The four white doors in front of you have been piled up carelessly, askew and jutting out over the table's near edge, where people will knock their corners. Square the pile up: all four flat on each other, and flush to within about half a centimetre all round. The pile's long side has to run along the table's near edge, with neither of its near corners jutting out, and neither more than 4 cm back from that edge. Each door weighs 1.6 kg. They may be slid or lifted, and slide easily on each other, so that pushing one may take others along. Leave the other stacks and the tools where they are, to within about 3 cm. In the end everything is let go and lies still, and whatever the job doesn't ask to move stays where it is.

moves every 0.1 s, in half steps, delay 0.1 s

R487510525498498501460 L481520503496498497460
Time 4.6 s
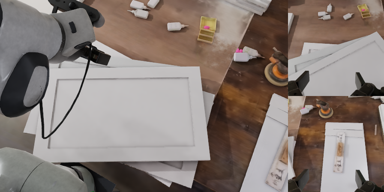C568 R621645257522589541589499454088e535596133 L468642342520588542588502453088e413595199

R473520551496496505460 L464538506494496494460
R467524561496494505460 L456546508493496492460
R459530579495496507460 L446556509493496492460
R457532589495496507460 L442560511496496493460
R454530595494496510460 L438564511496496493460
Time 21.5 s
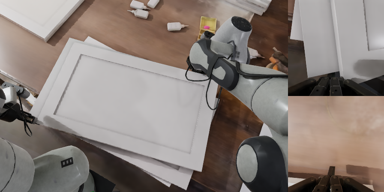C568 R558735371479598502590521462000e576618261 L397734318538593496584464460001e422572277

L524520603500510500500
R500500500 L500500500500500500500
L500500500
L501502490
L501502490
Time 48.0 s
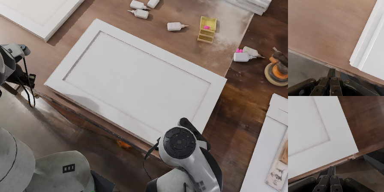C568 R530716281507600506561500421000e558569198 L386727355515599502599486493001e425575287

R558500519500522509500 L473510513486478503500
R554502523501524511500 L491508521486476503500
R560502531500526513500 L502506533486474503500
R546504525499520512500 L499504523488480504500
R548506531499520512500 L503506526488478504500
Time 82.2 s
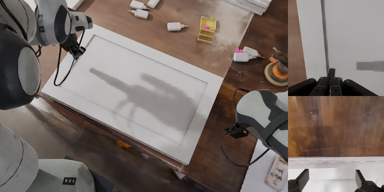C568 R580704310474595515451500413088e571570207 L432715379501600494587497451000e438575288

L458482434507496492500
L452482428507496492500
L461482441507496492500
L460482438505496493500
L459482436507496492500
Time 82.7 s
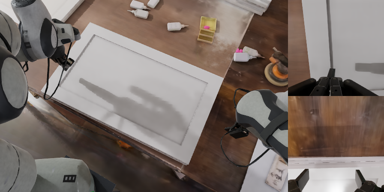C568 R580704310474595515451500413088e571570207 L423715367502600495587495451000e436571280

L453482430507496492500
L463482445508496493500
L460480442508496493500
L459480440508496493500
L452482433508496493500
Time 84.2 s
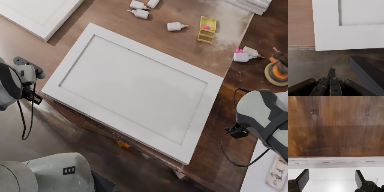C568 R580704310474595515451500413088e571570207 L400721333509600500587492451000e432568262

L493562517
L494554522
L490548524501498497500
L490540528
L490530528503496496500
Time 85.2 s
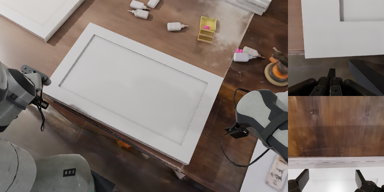C568 R580704310474595515451500413088e571570207 L401734334513599501587489452000e429572280

L490520524
L488516520
L487512518
L484508518
L486506517
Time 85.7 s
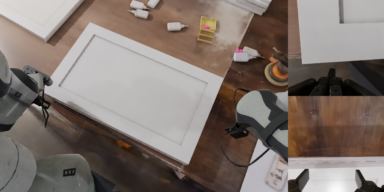C568 R580704310474595515451500413088e571570207 L402737335514599501586489451000e429573283

L486506517504496498500
L487506514
L491506509
L496504505
hold
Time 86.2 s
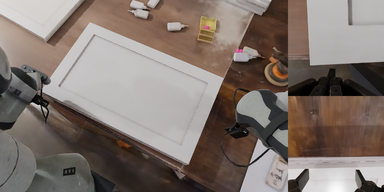C568 R580704310474595515451500413088e571570207 L400737337514599503587489452000e428574285

hold
L504496498
L504496498
L504496498
L504496498
L504496498
L504496498
L504496498
L504496498
L510496510
L516494521
L522492532
L525492541
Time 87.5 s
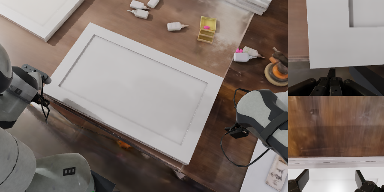C568 R580704310474595515451500413088e571570207 L401738338515599503587489451000e428574286

L524492544
L522496545
L518498542
L520498550
L523498560
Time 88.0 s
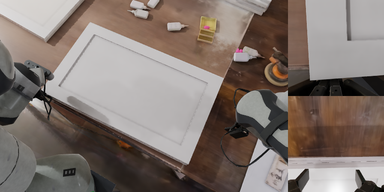C568 R580704310474595515451500413088e571570207 L403737341515599504587489451000e429575286

L527500567
L528500573
L529500575
L525502566
L521502555
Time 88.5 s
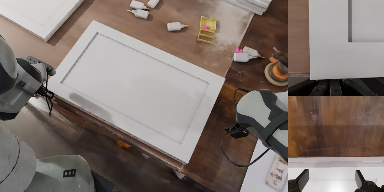C568 R580704310474595515451500413088e571570207 L404736346515599504587488452000e430575288

L507496521
L492490493
L488488486
L485470481493484499500
L485452476490468499500
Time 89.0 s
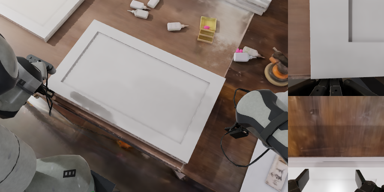C568 R580704310474595515451500413088e571570207 L404736346515599503587488452000e430574286

L485424472486452496500
L489400472486446496500
L494394476485444497500
L497394481486444499500
L499410498486444499540
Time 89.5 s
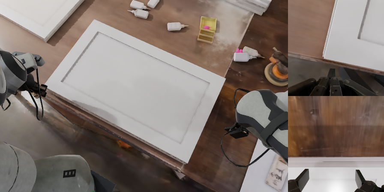C568 R580704310474595515451500413088e571570207 L401725344518598499596482479000e430571276

L498424513484444500540
L495444541482444501540
L492458566479444502540
L491476559482460505540
L492488570481462503540
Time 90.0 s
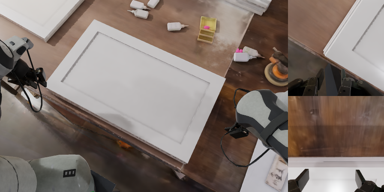C568 R580704310474595515451500413088e571570207 L402711349522598499597478513043e431569268

L493500579480460504540
L493508572480464504528
L497508586479460502516
L499508594479456502500
L497508583480462502500
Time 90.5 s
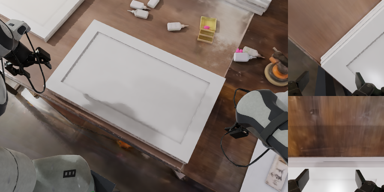C568 R580704310474595515451500413088e571570207 L403708362523597495591481538088e431571276

L498506590480460502500
L500506596479456502500
L499506582481462503500
L498506590481460503500
L501506595480456504500
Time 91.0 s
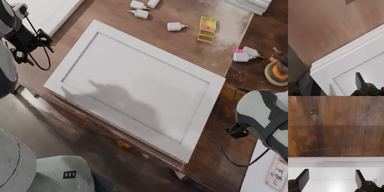C568 R580704310474595515451500413088e571570207 L404706376525597492580484558088e430575288

L499506582481460503500
L499506587480460504500
L498508585481462506500
L498508581482462505500
L496512564485472506500
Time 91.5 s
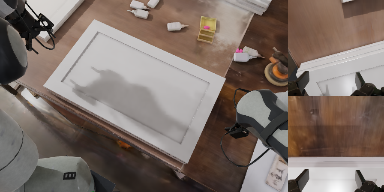C568 R580704310474595515451500413088e571570207 L405704388526596490567490574088e430580297

L496514555487474505500
L495514546487476505500
L496510543487478505500
L496510539487480505500
L495510537488482504500
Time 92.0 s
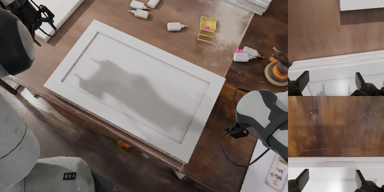C568 R580704310474595515451500413088e571570207 L406703396527596488557494582088e429584303

L496512534489482506500
L494514531489482506500
L496514530489484506500
L495514528491484505500
L494514522491488505500
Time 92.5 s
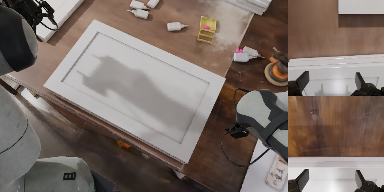C568 R580704310474595515451500413088e571570207 L406702400528595488551496586088e429587306

L492516515491490505500
L492516511493492504500
L493516508494492506500
L492516507494492506500
L492516507494492506500
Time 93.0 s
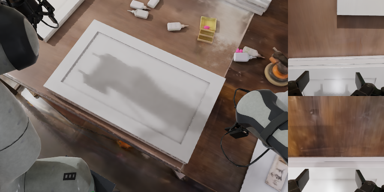C568 R580704310474595515451500413088e571570207 L407702401528595487549497587088e429588308

L492514507494494506500
L492512507496496505500
L493506504
L496502500
L495496496
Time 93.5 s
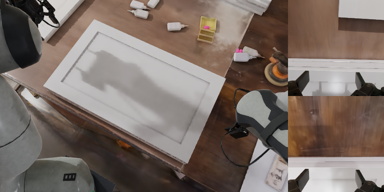C568 R580704310474595515451500413088e571570207 L406705403527595486547500588088e429590310

L497494495
L497494495
L499496494
L499496494
L499496494
L502496495
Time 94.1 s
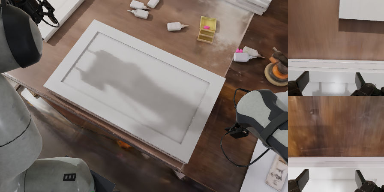C568 R580704310474595515451500413088e571570207 L405705403527595486547500588088e429590310

L502496495
L503496496
L503496496
L503496496
L503498496
L503500496
L503502496
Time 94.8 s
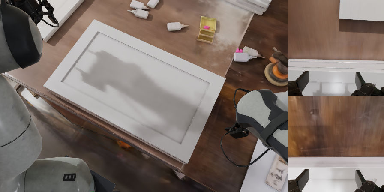C568 R580704310474595515451500413088e571570207 L405704403526595486547500588088e429590310

L503502496
L503502496
hold
hold
hold
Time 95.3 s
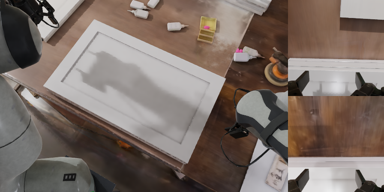C568 R580704310474595515451500413088e571570207 L406704402527595485547501588088e429589310

L497500504
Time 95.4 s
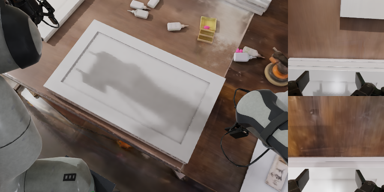C568 R580704310474595515451500413088e571570207 L406704402527595485547501588088e429589310

done
